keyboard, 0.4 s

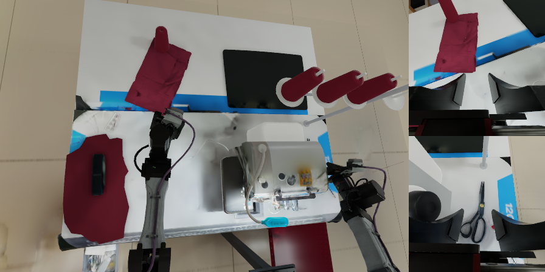R 697 759 48, -4 47 88, 100 2 4, 69. L 9 747 220, 20 38 90, 96 11 -26, 56. Camera 852, 20 96 20, 98 -20 0

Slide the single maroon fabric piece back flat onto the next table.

L> d1 r2
